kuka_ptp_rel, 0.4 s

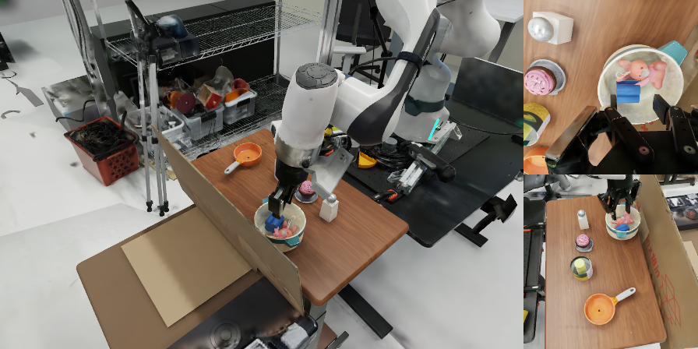R joints 22 32 -13 -106 -1 139 76, 646 94 90, 6 -12 -99, 90 44 0, 52. Camera 984 508 655, -42 -63 -66, -83 56 0

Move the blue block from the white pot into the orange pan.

PTP_REL {A1 -0.40, A2 3.18, A3 0.04, A4 0.52, A5 0.65, A6 2.51, A7 -0.45}
GRIP(52.3)
